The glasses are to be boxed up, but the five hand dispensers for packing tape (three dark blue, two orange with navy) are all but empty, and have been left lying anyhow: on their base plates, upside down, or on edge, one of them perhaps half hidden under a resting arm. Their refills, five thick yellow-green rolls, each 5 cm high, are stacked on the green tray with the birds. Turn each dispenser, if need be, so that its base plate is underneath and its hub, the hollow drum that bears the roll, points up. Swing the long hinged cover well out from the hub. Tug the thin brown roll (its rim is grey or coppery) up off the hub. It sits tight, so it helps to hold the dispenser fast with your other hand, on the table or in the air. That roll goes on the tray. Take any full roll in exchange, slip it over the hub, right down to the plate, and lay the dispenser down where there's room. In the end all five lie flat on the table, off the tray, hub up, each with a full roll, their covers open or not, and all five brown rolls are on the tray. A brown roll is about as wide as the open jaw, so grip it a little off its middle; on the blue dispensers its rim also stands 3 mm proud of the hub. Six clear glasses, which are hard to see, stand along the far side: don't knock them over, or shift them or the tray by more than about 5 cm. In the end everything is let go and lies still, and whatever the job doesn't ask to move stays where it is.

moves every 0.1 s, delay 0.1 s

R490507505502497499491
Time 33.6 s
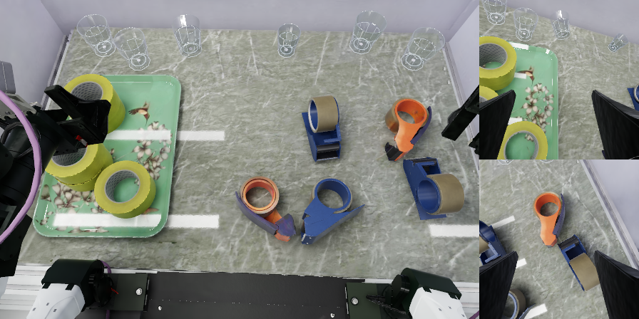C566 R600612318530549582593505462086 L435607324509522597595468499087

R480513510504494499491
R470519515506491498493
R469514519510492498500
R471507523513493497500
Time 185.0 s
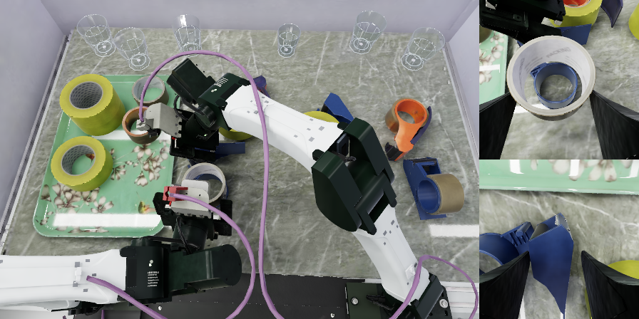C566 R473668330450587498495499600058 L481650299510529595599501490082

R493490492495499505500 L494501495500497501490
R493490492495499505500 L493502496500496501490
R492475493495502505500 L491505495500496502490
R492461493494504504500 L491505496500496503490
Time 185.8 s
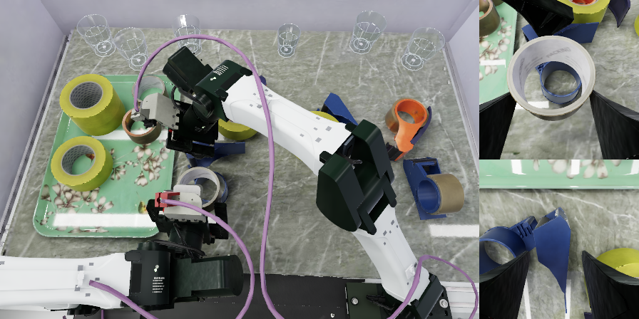C566 R475661330452588498499502600059 L479649297505529595600498496082

R547468498492518499519 L471512513501491504490
R549469499494519500519 L470514512500491505490
R545471499495518500514 L469514512500491505490
R542476499495518500500 L471513513500491504490
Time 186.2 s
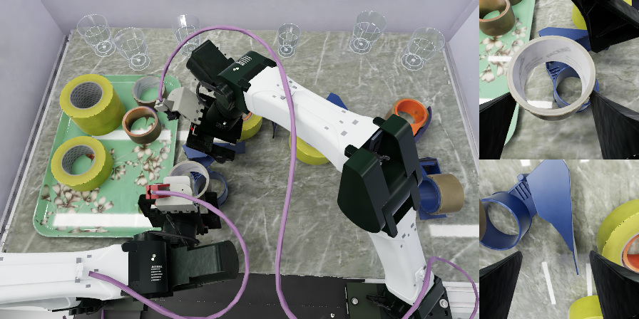C566 R490659329459591498514508599077 L473651301496529596600498504082

R541480499494517500500 L471514513500491503490
R543483498494518500500 L472514512500492504490
R544482498494518500500 L473514512500493504490
R544481497494518500500 L474514511500493504490
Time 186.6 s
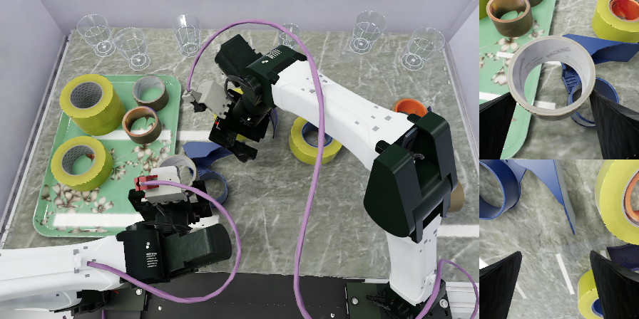C566 R504658329465594500529511595077 L466652306487529595599498514082

R543480497495518500500 L474513511499493504490
R543482497495518500500 L475513511499493504490
R544483496494518499500 L475514511499493504490
R544484496494518499500 L475515510498493504490
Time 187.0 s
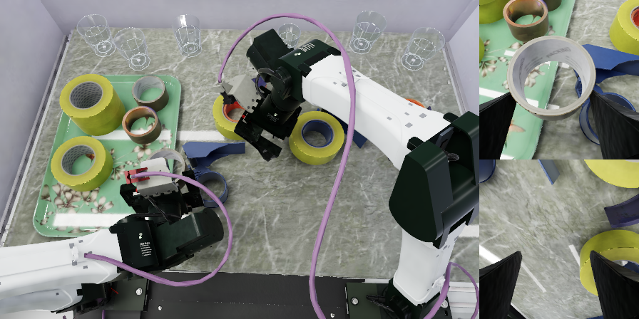C566 R518656329470595501543513589077 L460654310479528594597498523082

R544485496494518499500 L476515510498493503490
R544486494494517498500 L477515510497494503490
R543486493494517498500 L477517510497494503490
R543486493495517498500 L477518509496495503490
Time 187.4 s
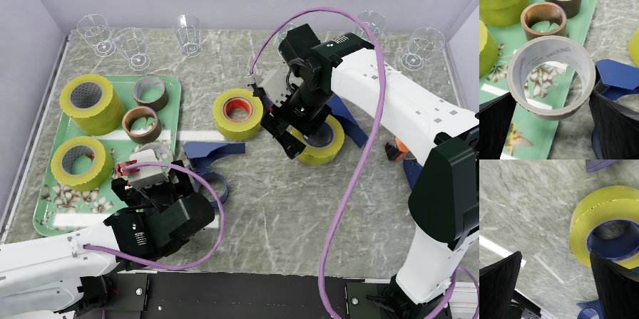C566 R532656329476597500557514581077 L453655314469526592595498532082

R544486493495518498500 L480520509496495502490
R544486493495518498500 L481523509495496502490
R544486494495518498500 L482525509495496502490
R544488493495518498500 L482525508495496502490
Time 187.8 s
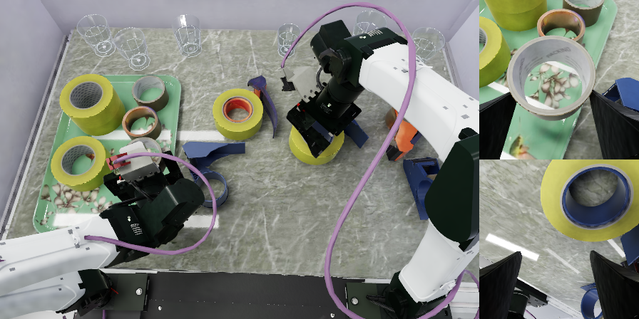C566 R547655329482598499569513571077 L447657318461525588591498541082

R544489492494518498500 L486525506496497501490
R543489492494518498500 L491525504496498501490
R542488492495517498500 L493527502496498501490
R542488492495517497500 L493527501496497501490
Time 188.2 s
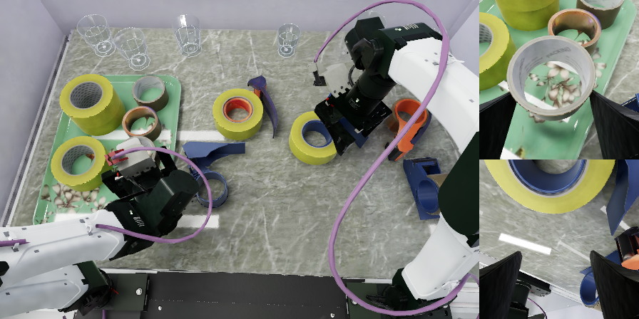C566 R561655329487599497579512559077 L443661321455525586588500547082

R542488493495517497500 L494525499496498500490
R542489494495517497500 L495522498498499499490
R542489495496518497500 L497518498
R541489498496518497500 L496519498
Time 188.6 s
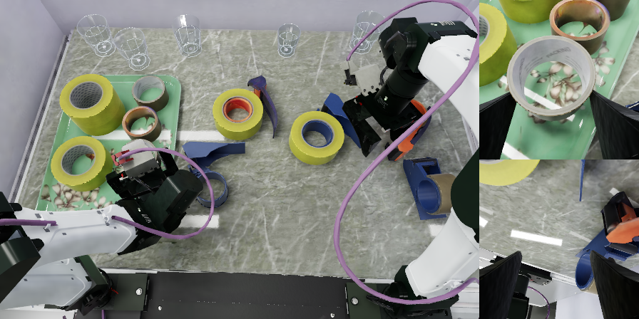C566 R576654327492599493588510547077 L443666322453526584587502549082

R541490500496517497500 L495517496
R541492501495517497500 L494514496
R540495500495517497500 L494511496
R537495498495516497500 L494511495
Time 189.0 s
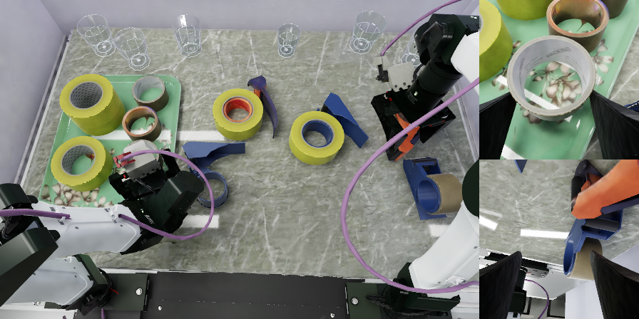C566 R590652327496600491594507533077 L443667322453526584587500549082

R527495498496514498500 L493512494496500501490
R521494498497512499500 L492512494496500501490
R516495498497511499500 L493511495496500501490
R515496497497510500500 L496508496
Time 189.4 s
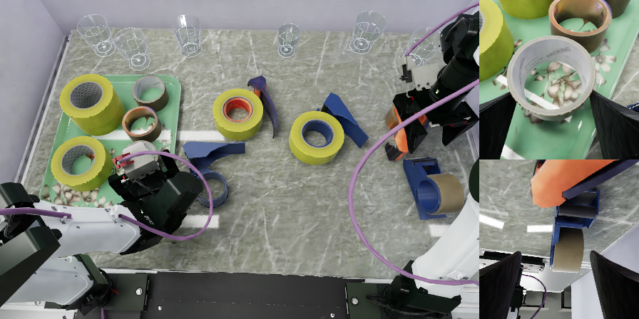C566 R600652326500599487597503524077 L442668322452526584587501549082

R513496497498510500500 L501505499
R510496498499509501500 L503502500
R506497497499509501500 L502501500
R503499497500508501500
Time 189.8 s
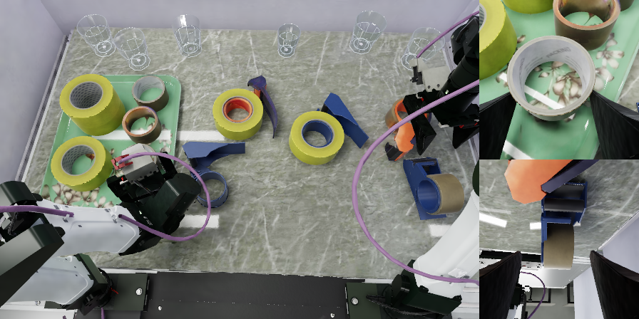C566 R605653325501599485598502519077 L441670321452528583587502549082

R503501495499508501500
R502502493499508501500
R501503493499508502500
R500503494499507502500
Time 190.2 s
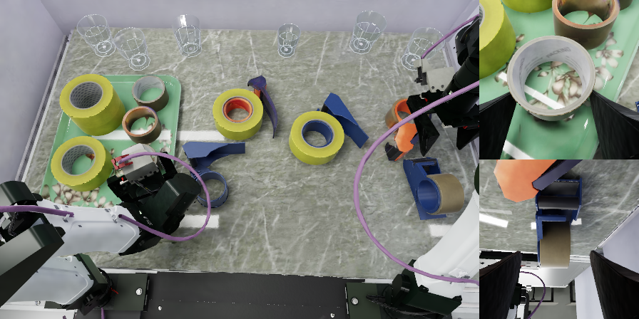C566 R606653324502599484599501517077 L441670321453528583587502549082

R498501497501506502500
R498500499501506502500
R497500499501506502500
R497499499501506502500
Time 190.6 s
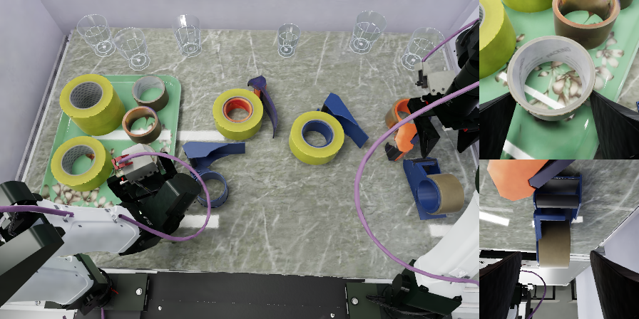C566 R607654324502598483599501516077 L441670321453528583587502549082

R497499499501505502500
R497499500501503502500
R497499500
R497499500
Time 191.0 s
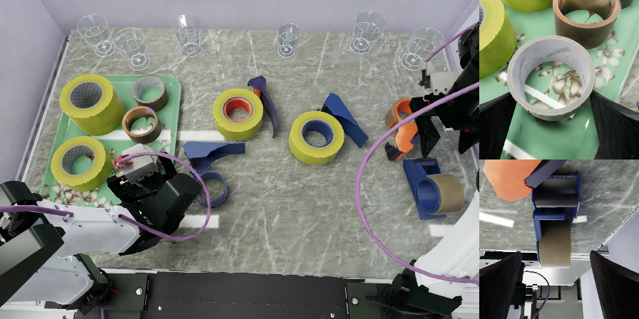C566 R607654323501598483599501512077 L441670321453529583587502549082

R497499500
hold
hold
hold
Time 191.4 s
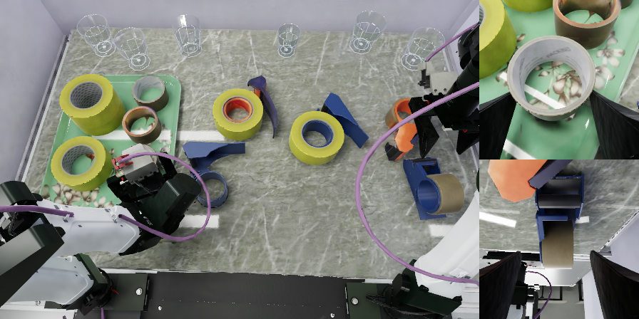C566 R606654323500599483599502511077 L441670321453529583587503549082

hold
hold
hold
hold
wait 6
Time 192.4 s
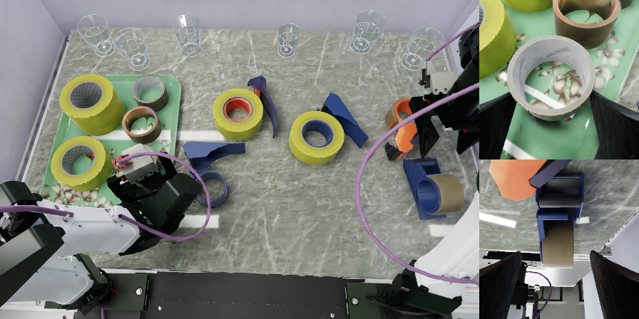C566 R606653323500599483599502511077 L441670321453529583587502549082

hold
L500499501501500500514
L500499501501500500506
L500499501501500500505
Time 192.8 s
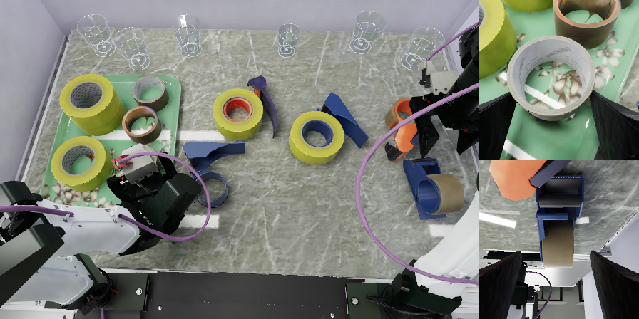C566 R606653323500599484599502511077 L441670321453528583587502549084

hold
hold
hold
hold
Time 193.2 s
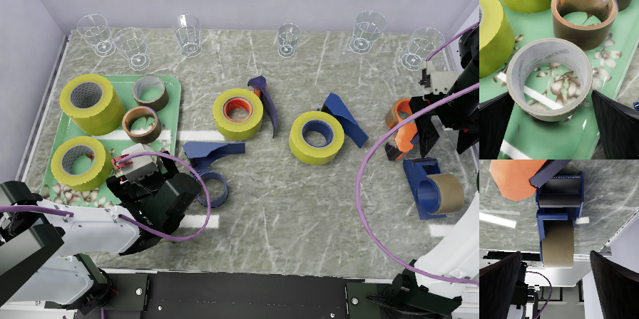C566 R606653323500599484599502511077 L442670321453528584587501549087

L501496494498500500500
L504492490497501500500
L506488486496501499500
L507487485496501499500
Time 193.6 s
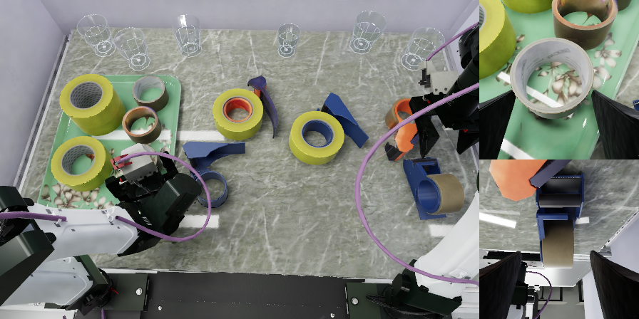C566 R606653323500599484599502511077 L442668320454529584588500548087

L496489488493501500500
L486491491490501500500
L481491495489502499500
L481493497487504499500
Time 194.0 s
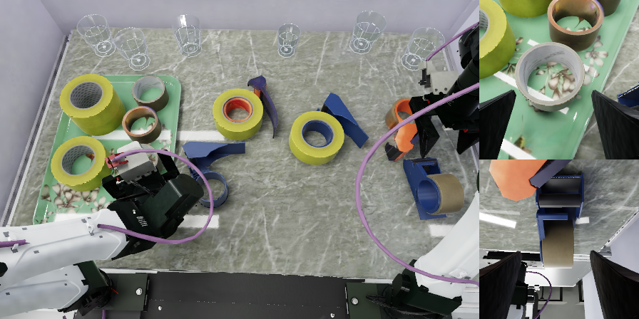C566 R606653323500599484599502511077 L443662319456531584588497547087

L477497502482509499500
L471500506479512498500
L467501511477514497468
L471502514476518496467
